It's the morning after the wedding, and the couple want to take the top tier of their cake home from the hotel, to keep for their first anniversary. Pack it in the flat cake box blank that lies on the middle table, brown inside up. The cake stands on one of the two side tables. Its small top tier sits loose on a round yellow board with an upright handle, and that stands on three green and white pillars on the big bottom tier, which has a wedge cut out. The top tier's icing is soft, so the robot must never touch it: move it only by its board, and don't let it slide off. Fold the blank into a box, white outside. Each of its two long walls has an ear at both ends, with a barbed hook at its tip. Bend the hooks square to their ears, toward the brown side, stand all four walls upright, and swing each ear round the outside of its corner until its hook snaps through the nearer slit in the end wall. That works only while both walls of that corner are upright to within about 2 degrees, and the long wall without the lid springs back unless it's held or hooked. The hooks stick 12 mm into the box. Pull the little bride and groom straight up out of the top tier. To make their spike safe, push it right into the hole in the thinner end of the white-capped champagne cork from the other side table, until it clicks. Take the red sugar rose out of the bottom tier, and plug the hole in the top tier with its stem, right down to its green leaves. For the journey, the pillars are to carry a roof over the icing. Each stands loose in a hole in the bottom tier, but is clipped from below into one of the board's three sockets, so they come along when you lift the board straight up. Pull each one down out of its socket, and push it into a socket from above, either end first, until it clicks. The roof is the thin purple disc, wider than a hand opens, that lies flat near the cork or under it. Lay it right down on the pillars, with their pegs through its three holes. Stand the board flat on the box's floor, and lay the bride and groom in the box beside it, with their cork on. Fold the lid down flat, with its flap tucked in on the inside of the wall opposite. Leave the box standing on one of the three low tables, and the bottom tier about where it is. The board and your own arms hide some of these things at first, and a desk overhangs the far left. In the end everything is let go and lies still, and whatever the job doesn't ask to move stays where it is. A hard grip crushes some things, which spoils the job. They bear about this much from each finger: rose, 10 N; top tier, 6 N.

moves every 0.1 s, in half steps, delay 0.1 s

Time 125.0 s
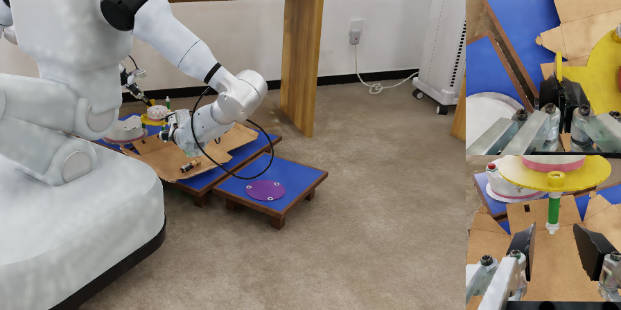C527 R438686651460537584590498544036e507602523 L424675692556579526542500409004e293591658

hold
hold
hold
R492504520500500500489
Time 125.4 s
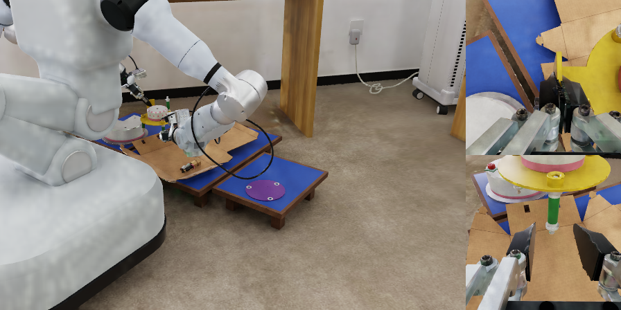C527 R438686651460537584590498544036e507603524 L424675692556579526542500409004e293591658

R484506536500500500490
R486502532503500500493
R488500525502500499493
R492502523500500500494
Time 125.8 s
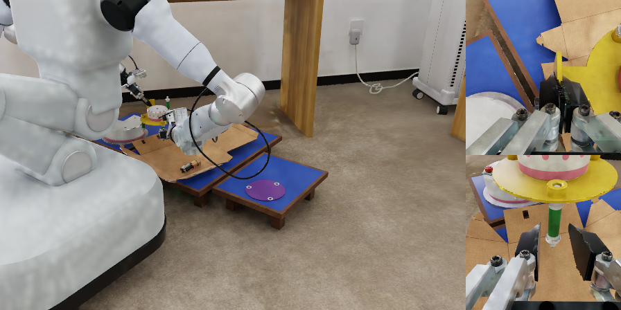C527 R436687656460537584590498544025e506606527 L424675692556579526542500409004e293591658

R493498517
R497500507500500500488
R499502498500500500489
R499500498500500500493
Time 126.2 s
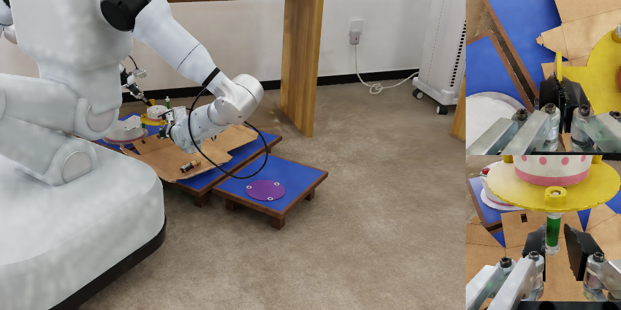C527 R435686659460536584590498544013e505607528 L424675692556579526542500409004e293591658

hold
hold
hold
R499500498500500500488
